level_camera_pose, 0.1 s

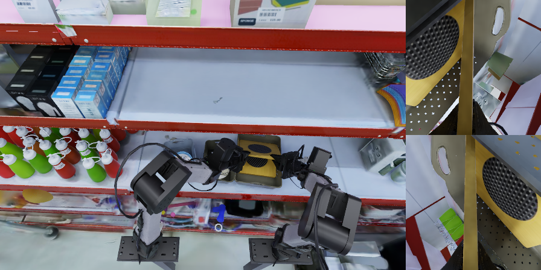R 282 828 460, -52 48 70, -9 79 -61, 7. L 179 827 474, 74 45 51, 9 -81 58, 7. Camera 930, 0 83 56, 100 0 0
R571707365448548570491579439007 L545707369574545551509419558007

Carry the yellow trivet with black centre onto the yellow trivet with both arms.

R571707366450549572491579440000 L546707369573546550510420559000
